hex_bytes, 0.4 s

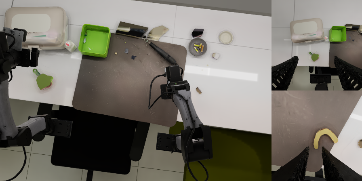R 155 1292 166, -4 100 8, 100 3 8, 34. L -423 1018 287, 6 88 47, 99 1 -13, 94. Camera 1337, 0 99 13, 100 0 0

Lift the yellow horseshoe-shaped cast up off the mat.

7ED80D8907FD80480AA4A800800800800800800000
